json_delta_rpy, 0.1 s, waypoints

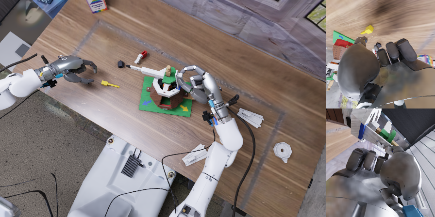R 583 -57 287, -23 97 3, -97 -23 1, 11, tips -32 -156 233, -32 -175 235, -13 -152 139, 9 -147 136, 26 -157 126. L 478 311 81, 14 -54 -83, 97 26 0, 31, tips -36 139 238, -35 177 238, -12 143 142, 9 141 144, 23 151 131. Camera 318 -134 956, 20 11 -97, 48 -88 0

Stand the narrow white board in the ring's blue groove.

{"right": {"position": {"x": 3.0, "y": 1.6, "z": -0.2}, "rotation": {"roll": -0.3, "pitch": 0.2, "yaw": 1.0}, "grip": 0.00, "thumb": {"thumb_x": -0.1, "thumb_y": 0.1, "thumb_z": 0.1}, "index": {"index_x": 0.1, "index_y": 0.1, "index_z": -0.1}}, "left": {"position": {"x": 1.0, "y": -1.0, "z": 0.0}, "rotation": {"roll": -0.2, "pitch": -0.1, "yaw": 0.0}, "grip": 0.36, "thumb": {"thumb_x": 0.3, "thumb_y": 0.9, "thumb_z": -0.3}, "index": {"index_x": 0.4, "index_y": -1.1, "index_z": -0.4}, "middle": {"middle_x": 0.0, "middle_y": 0.0, "middle_z": -0.1}}}
